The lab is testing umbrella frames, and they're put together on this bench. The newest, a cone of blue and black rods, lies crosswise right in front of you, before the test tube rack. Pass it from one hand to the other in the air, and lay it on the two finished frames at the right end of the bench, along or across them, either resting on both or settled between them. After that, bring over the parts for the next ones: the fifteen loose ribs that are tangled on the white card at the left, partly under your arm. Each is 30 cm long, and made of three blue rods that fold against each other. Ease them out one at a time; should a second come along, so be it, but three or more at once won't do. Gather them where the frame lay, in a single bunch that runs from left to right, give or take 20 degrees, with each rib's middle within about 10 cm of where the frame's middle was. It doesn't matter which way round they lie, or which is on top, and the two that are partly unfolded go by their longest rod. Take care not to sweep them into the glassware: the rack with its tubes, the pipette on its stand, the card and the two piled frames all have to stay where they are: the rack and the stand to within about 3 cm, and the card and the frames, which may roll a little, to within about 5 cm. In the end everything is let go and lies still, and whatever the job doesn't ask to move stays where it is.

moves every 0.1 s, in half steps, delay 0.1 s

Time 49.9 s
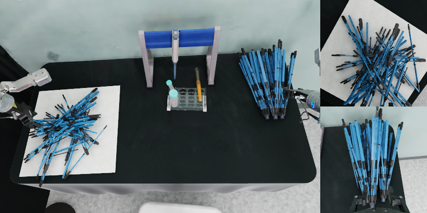C565 R599676342504577564600502491040e619624225 L371674324505600504559501419049e372595244

L489502491503466492500
L496502496504482496500
hold
hold
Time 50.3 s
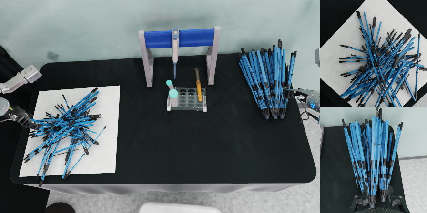C565 R599676342504577564600502491040e619624225 L369675323507599508573500431049e370596240

hold
hold
L516512519498494504495
L532524537497490508495
L540528547495492511495
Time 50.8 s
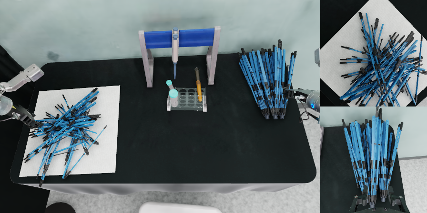C565 R599676342504577564600502491040e619624225 L372676326505600508575501434046e371596243

L538530547495492511500
L536532547495492511500
L538532545495492511500
L538530545495492511500
